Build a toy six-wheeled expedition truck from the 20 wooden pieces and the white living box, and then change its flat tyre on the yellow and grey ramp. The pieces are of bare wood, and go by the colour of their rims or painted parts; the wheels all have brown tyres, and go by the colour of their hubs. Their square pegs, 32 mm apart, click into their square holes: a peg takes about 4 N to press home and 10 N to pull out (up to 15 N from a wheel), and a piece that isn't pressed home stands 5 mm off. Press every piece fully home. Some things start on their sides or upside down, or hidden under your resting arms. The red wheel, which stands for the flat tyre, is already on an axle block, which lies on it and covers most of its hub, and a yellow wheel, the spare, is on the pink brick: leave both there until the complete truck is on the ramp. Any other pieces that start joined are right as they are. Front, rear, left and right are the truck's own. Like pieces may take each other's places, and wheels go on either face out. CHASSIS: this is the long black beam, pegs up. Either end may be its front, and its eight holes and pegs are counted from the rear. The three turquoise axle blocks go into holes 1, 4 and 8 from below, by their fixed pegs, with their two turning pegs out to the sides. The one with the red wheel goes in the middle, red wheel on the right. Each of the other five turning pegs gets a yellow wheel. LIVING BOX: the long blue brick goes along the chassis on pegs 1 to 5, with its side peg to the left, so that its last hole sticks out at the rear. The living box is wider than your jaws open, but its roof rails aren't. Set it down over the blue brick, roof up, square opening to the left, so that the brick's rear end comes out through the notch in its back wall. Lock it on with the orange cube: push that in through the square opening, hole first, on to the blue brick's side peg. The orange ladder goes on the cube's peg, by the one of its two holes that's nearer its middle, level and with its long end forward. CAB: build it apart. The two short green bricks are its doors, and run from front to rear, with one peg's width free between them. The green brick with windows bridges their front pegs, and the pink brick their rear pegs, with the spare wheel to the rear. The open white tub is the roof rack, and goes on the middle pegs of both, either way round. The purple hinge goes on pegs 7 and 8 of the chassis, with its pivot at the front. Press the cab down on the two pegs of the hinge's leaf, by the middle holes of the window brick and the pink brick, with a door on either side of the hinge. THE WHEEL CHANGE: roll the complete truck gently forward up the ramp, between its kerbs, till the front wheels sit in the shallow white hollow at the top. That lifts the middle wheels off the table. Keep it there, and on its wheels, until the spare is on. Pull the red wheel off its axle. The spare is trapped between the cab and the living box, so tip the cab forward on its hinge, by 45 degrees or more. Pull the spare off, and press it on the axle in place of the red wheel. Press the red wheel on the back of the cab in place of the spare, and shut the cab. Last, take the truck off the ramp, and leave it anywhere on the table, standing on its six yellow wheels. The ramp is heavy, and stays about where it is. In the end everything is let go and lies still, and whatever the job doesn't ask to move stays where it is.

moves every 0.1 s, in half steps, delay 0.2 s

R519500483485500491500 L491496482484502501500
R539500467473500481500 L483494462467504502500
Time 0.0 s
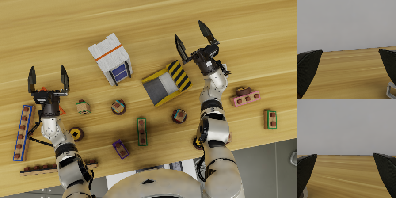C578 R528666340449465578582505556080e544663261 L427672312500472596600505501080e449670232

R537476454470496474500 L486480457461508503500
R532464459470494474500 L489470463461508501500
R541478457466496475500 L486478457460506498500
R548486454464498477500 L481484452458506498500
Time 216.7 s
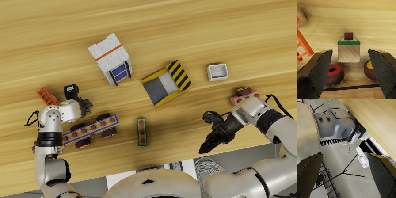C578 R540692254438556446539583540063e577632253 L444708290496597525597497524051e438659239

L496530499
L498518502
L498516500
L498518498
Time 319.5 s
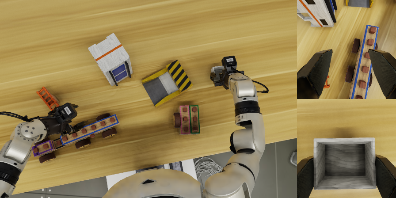C578 R566714318493587550599498517063e563656257 L451684278553578535556499417051e421627221

R543416447524512505490
R543398445528512503490
R540386453528512503490
R539380455528512501490
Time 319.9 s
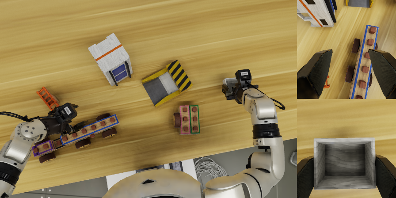C578 R575704303495584554599499511063e574656240 L451684278553578535556499417051e421627221

R538382448526512501490e514484425
R531382443522510500490e510482435
R528382440519510498490
R504406438506506499490
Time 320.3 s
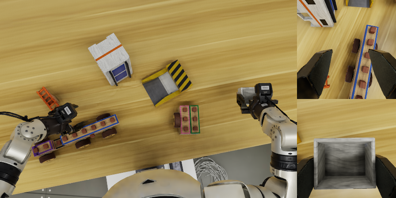C578 R580687293497577564600500504063e578653226 L451684278553578535556499417051e421627221

R481430437498504500490
R472454444492500500490e515456464
R455490459487494502490e518440459
R443516481487496502490
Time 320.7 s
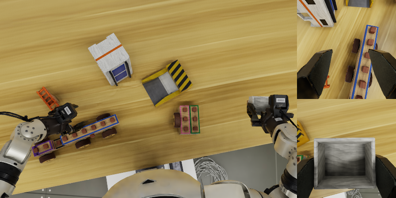C578 R580675283500577564600499502063e578650221 L451684278553578535556499417051e421627221

R429530497487494506490
R435542498487498504490e517428507
R439548509495500505490
R447548512499504506490
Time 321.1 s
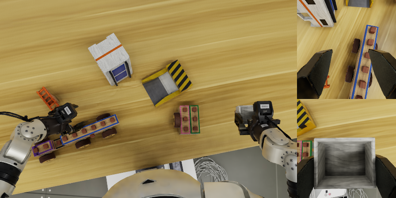C578 R570678278499584555600497507063e582639217 L451684278553578535556499417051e421627221

R471538503
R480534498
R484530501
R483528505
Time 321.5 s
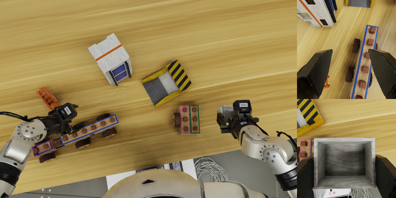C578 R561685279496585553600500508063e583637221 L451684278553578535556499417051e421627221

R489526502
R492522500
R496518499
R498516500
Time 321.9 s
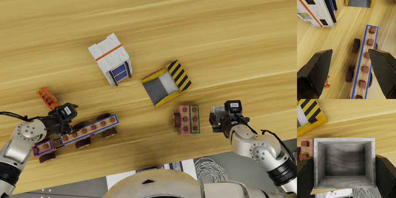C578 R556690280496585553600500508063e582640225 L451684278553578535556499417051e421627221

R498514502
R497514504
R499512504
R504508501
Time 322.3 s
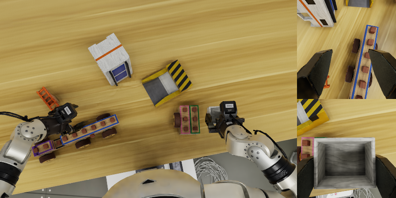C578 R554693280496585553600500508063e582643226 L451684278553578535556499417051e421627221

R508504502
R508500502
R508500502
R508500502
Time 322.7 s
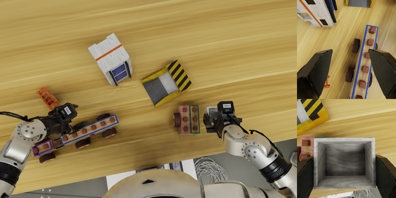C578 R553694280496585552600500508063e581644226 L451684278553578535556499417051e421627221

R507498503
R506498503
R506498503
R504498501
hold
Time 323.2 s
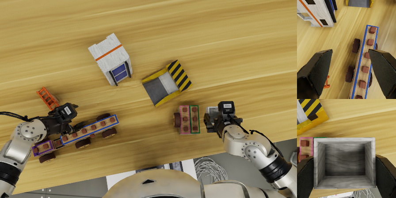C578 R554694280497585553600500507063e581644226 L451684278553578535556499417051e421627221

hold
hold
hold
R498504500
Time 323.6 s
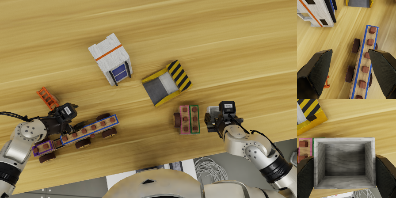C578 R555694280497585553600499506063e581644226 L451684278553578535556499417051e421627221

R496508497500498502490
R496508497
R499506496
R499504496
R498504498
hold
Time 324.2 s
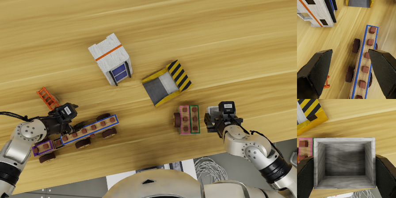C578 R554694280497585553600500507063e581644226 L451684278553578535556499417051e421627221

hold
hold
hold
hold
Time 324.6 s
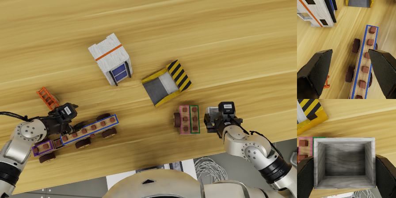C578 R554695280497585553600500507063e581645226 L451684278553578535556499417051e421627221

hold
R478502498
R458504498
R440508495
R439512488
R444512485
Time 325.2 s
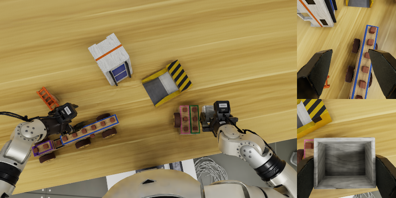C578 R548695281497584555600500507063e579649229 L451684278553578535556499417051e421627221

R452512485
R462510487
R469510490
R477510494
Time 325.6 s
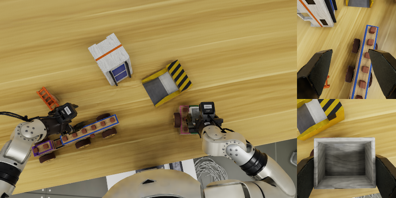C578 R539697280496585553600501507063e575656233 L451684278553578535556499417051e421627221

R480510496
R484510497
R490512498
R494514499
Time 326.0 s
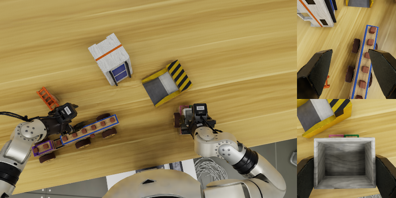C578 R536698279496585553600500507063e572660234 L451684278553578535556499417051e421627221

R498516500
R496510497
R498506498
R496502497
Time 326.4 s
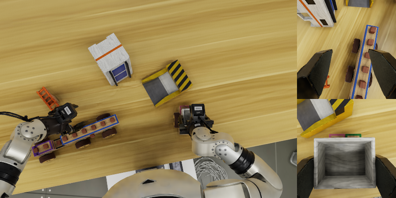C578 R536700279497585553600499507063e571661234 L451684278553578535556499417051e421627221

R496500497
R495500495
R495500495
R494500497
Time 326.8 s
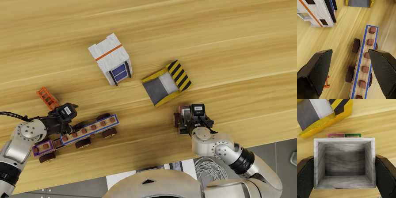C578 R536701279497585553600499507063e571661233 L451684278553578535556499417051e421627221

hold
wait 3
R500500498502500502490
R503500496
R504502499
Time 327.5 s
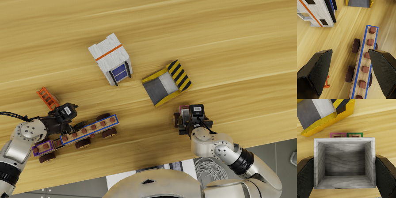C578 R535701279496585552600500507063e571661233 L451684278553578535556499417051e421627221

R504504503
R504506503
R504508501
R504512499
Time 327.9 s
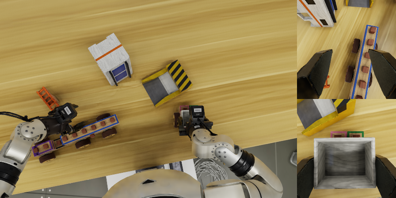C578 R535701279495584554600501507063e571661232 L451684278553578535556499417051e421627221

R503516496
R503516494
R503514493
R504514491494498499490
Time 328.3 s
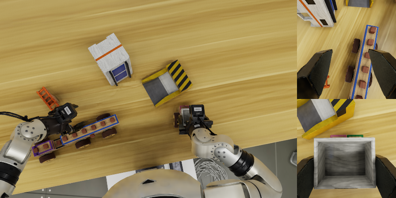C578 R535701280495583556600501507063e571661232 L451684278553578535556499417051e421627221

R504514491494500499490
R504514491494500499490
R504514491494500499490
R504514489492500498490
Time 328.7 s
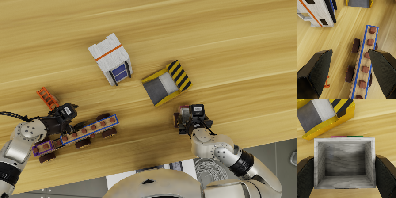C578 R535701280495583556600501507063e571661232 L451684278553578535556499417051e421627221

R502514488492498498490
R504514489492498498490
R504514489494500499490
R504514489494500499490
R504514491494500499490
R502514490494498499490
R502502490494498499490
R502490490494498499490
R504494491492500498490
R503496496
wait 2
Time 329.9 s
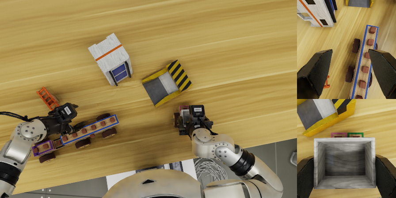C578 R535700279495584553600501508063e572661232 L451684278553578535556499417051e421627221

hold
hold
hold
hold
hold
